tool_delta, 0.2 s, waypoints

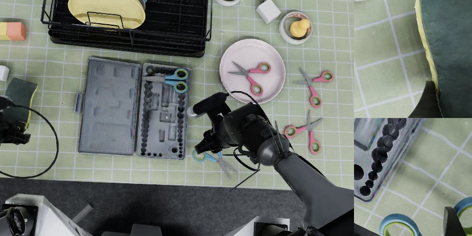R 171 804 73, -5 100 -6, 88 7 47, 31. L -326 823 114, 12 92 37, 95 -1 -31, 53. Camera 864, 9 98 15, 100 -9 0

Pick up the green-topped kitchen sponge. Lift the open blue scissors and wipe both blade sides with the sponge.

R502501487503502545469 L516540463491497515460
